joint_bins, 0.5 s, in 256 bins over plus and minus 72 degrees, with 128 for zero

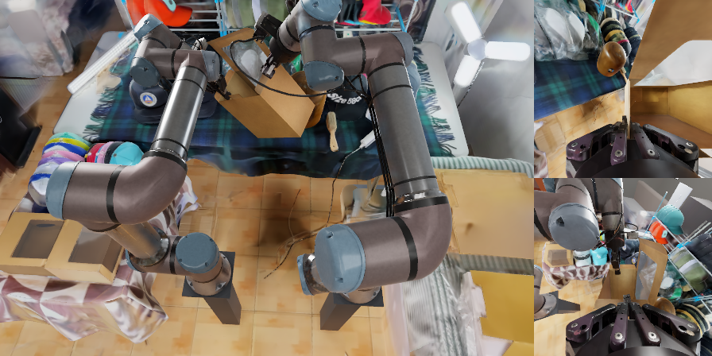R joints 102 -103 84 -98 -71 126, 420 65 541, 34 40 -85, 91 -36 20, 0. L joints 88 -94 95 -93 -128 -158, 469 200 389, -1 -61 -79, -41 -72 56, 3. Camera -346 7 1198, 53 5 -85, 5 -100 -2

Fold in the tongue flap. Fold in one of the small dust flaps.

128 128 128 128 128 128 0 128 128 128 128 128 128 0
